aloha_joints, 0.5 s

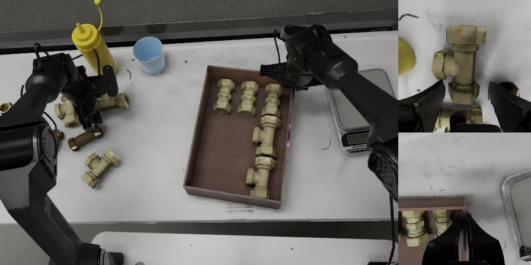R joints 25 117 -92 -8 59 39, 413 -122 75, 17 -2 -98, -15 -99 0, 4. L joints 12 115 -74 -2 49 88, 383 368 28, 9 2 -100, -97 -24 -9, 64. Camera 4 1 845, 35 11 -93, 4 -99 -11
[0.209, 2.013, -1.300, -0.038, 0.858, 1.538, 0.64, 0.441, 2.049, -1.609, -0.143, 1.029, 0.688, 0.04]

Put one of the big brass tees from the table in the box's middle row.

[0.205, 2.018, -1.303, -0.030, 0.854, 1.525, 0.24, 0.441, 2.049, -1.609, -0.143, 1.029, 0.689, 0.00]
